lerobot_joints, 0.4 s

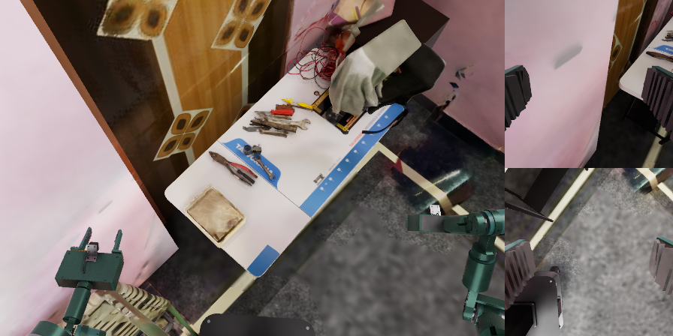R joints -76 61 114 -121 30 127 9, 444 -453 232, 26 0 -97, -1 -100 0, 80. L joints 117 97 -91 -121 26 28 -23, 357 473 228, 92 0 -38, -1 -100 -1, 80. Camera 71 48 1430, 40 1 -92, 6 -100 2
{"right_j1.pos": -75.7, "right_j2.pos": 61.2, "right_j3.pos": 114.5, "right_j4.pos": -120.6, "right_j5.pos": 30.3, "right_j6.pos": 127.3, "right_j7.pos": 8.6, "right_grip.pos": 100, "left_j1.pos": 117.1, "left_j2.pos": 97.1, "left_j3.pos": -91.3, "left_j4.pos": -120.9, "left_j5.pos": 26.4, "left_j6.pos": 27.8, "left_j7.pos": -22.6, "left_grip.pos": 100}

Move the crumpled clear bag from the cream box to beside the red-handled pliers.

{"right_j1.pos": -75.7, "right_j2.pos": 61.2, "right_j3.pos": 114.5, "right_j4.pos": -120.6, "right_j5.pos": 30.3, "right_j6.pos": 127.4, "right_j7.pos": 8.6, "right_grip.pos": 100, "left_j1.pos": 112.8, "left_j2.pos": 96.4, "left_j3.pos": -88.7, "left_j4.pos": -118.5, "left_j5.pos": 24.1, "left_j6.pos": 32.4, "left_j7.pos": -22.2, "left_grip.pos": 100}
